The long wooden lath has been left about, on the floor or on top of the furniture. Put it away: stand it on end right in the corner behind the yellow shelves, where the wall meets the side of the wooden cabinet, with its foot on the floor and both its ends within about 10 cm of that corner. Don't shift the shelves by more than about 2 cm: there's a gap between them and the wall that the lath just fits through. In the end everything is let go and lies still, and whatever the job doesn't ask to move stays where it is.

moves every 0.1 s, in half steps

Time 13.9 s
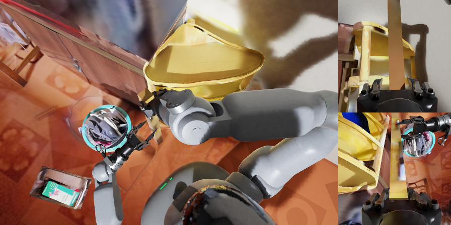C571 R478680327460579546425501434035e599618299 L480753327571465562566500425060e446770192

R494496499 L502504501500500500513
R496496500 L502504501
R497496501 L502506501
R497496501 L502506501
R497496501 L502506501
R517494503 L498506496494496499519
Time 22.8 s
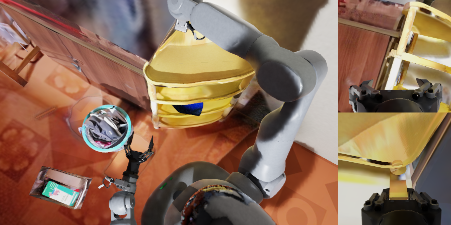C571 R522701429516579560404499528035e568621317 L469766321525496597592469475095e460765158

R494516499499464502490
R493514500500464500490
R491514499500464500490
R491514499499464502490e563514507
R496514500501476503490e550514509
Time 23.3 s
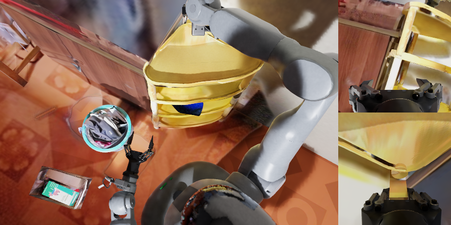C571 R519704429496578562400499496035e581622317 L469766321525496597592469475095e460765158

R498516499501488503490
R495516497499490502490
R497514498499492502490
R498514499500492500490
R500508500
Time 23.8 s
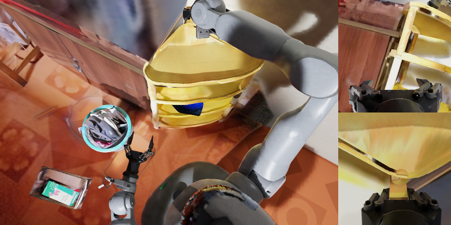C571 R518707429491578562401498488035e585624318 L469766321525496597592469475095e460765158

hold
hold
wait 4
R500506500
R500512500
R500514500
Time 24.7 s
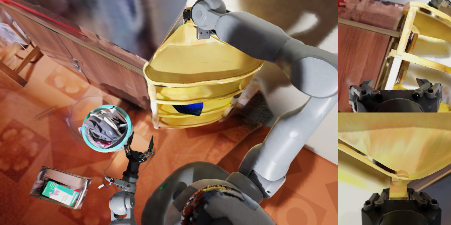C571 R518709429490578562401498487035e585624319 L469766321525496597592469475095e460765158

R500516500
R500516500
R500516500
R500516500
R500518500
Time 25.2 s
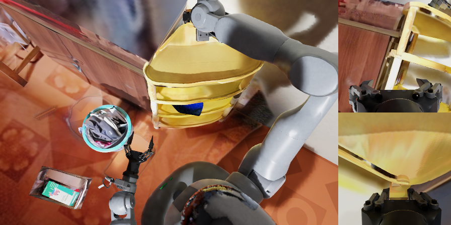C571 R518711430490578562401498487035e585625320 L469766321525496597592469475095e460765158

R501518498
R502520497
R503524495
R503526495
R500500500500500500490
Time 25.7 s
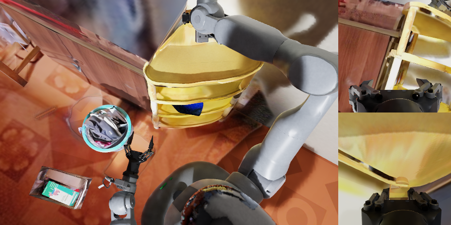C571 R518713430489577563401497487035e585625320 L469766321525496597592469475095e460765158

hold
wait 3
R500502500500500500514
R500502500500500500511
R500502500500500500510
hold
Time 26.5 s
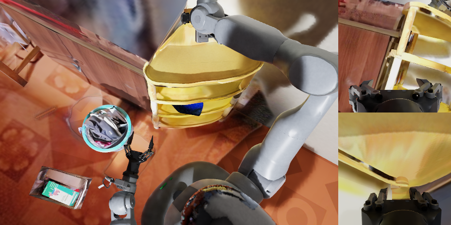C571 R518713430489577563401497487045e585625320 L469766321525496597592469475095e460765158

hold
hold
hold
R503478483
R505452468
R508426456500500500511
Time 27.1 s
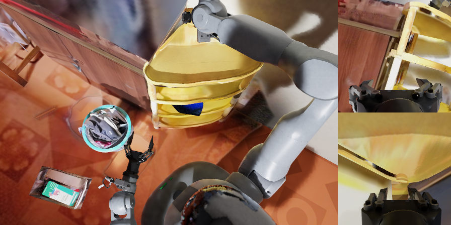C571 R519706426489577562401497487047e588623316 L469766321525496597592469475095e460765158

R507422449500500500511
R509416442501500498524
R509416438501500498519
R502448462503498499512
R498482487e510500492
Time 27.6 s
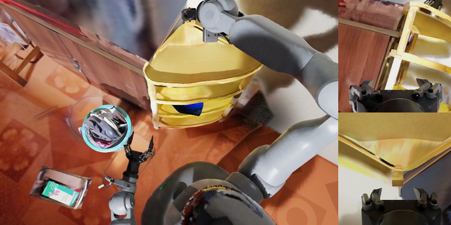C571 R520689415489577563401497487072e593618304 L469766321525496597592469475095e460765158

R501506498
hold
hold
hold
hold
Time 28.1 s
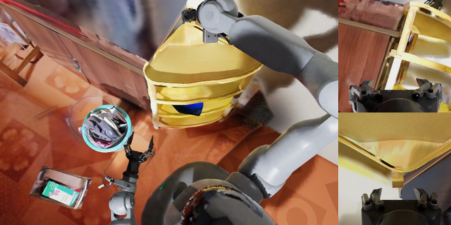C571 R520690414489577563401497486072e594618305 L469766321525496597592469475095e460765158

hold
hold
hold
hold
hold
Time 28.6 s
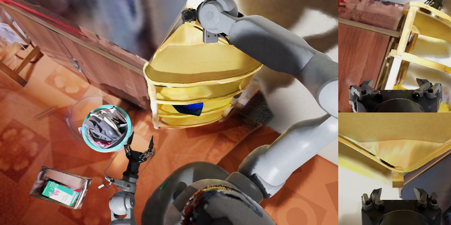C571 R520690414489577563401497487072e594618305 L469766321525496597592469475095e460765158

hold
hold
hold
hold
hold
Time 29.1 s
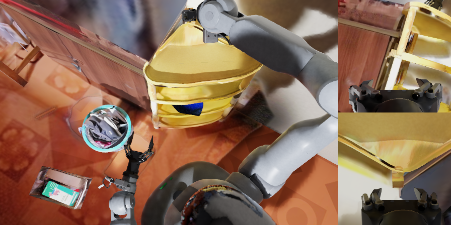C571 R520690414489577563401497487072e594618305 L469766321525496597592469475095e460765158

done
